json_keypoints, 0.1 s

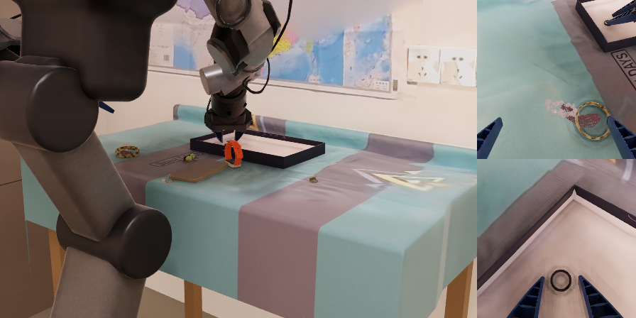R 491 93 24, 54 45 -71, 65 -76 0, 32. L 245 322 124, 79 -21 -58, -27 -96 -2, 101. Camera -741 -905 398, 76 60 -26, 62 -79 0
{"right": {"points": [426.5, 38.8, 109.5, 473.8, 113.3, 24.1, 507.8, 73.4, 24.2]}, "left": {"points": [150.9, 346.7, 193.7, 228.9, 263.6, 122.4, 261.7, 380.1, 125.3]}}

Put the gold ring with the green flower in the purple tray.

{"right": {"points": [421.8, 16.8, 139.5, 465.0, 88.8, 49.9, 499.5, 49.7, 50.3]}}
